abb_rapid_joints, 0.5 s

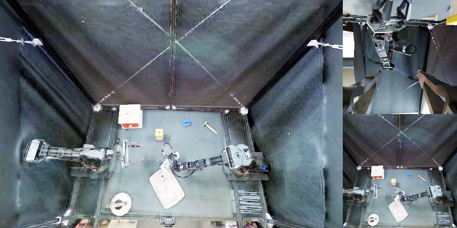R joints 6 22 19 -77 29 124, 34 55 58, 40 63 -66, -67 70 26, 61. L joints 4 -44 73 -3 -25 0, 26 158 236, 8 -99 -8, 100 8 -4, 61. Camera -175 8 1144, 44 -1 -90, 1 -100 2
T_ROB_R: MoveAbsJ [6.4,22.1,18.7,-77.4,29.0,124.4], vmax, fine, tool0;
T_ROB_R: g_MoveTo 60.6;
T_ROB_L: MoveAbsJ [4.5,-43.8,73.5,-3.2,-25.4,0.4], vmax, fine, tool0;
T_ROB_L: g_MoveTo 60.6;

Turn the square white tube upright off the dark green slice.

T_ROB_R: MoveAbsJ [-3.4,15.4,24.0,-72.7,14.4,106.2], vmax, fine, tool0;
